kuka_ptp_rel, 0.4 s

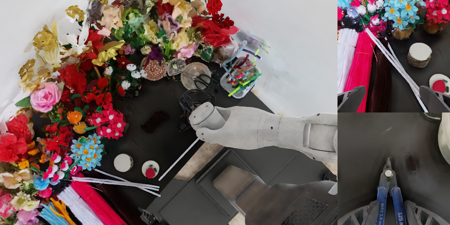R joints -87 -83 53 -66 54 32 -44, 311 -81 14, 28 -4 -96, -13 -99 0, 29. L joints 134 -29 -65 -112 -50 -7 30, 223 283 164, 69 -7 -72, -9 -100 0, 61. Camera 305 36 1269, 5 -5 -100, -75 -67 0

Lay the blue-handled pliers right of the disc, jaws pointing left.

R: PTP_REL {A1 -0.44, A2 0.24, A3 0.23, A4 -1.41, A5 0.25, A6 0.66, A7 -0.84}
R: GRIP(0.0)
L: GRIP(62.0)
